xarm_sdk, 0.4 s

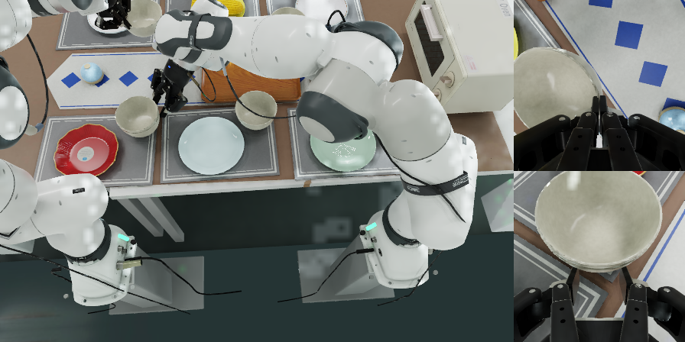R 358 242 40, -37 56 -74, 83 55 0, 46. L 547 310 178, 23 -12 -97, -77 58 -26, 4. Camera -257 -12 931, 41 -2 -91, -5 -100 0
right.set_servo_cartesian([357.9, 241.7, 39.8, -180.0, -41.9, 123.7])
right.set_gripper_position(445)
left.set_servo_cartesian([547.4, 309.8, 177.6, -165.0, 2.3, -126.4])
left.set_gripper_position(36)

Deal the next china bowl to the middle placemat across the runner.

right.set_servo_cartesian([357.9, 241.6, 39.8, -179.9, -41.9, 123.7])
right.set_gripper_position(449)
left.set_servo_cartesian([623.6, 260.2, 141.3, -165.2, -0.2, -136.0])
left.set_gripper_position(0)
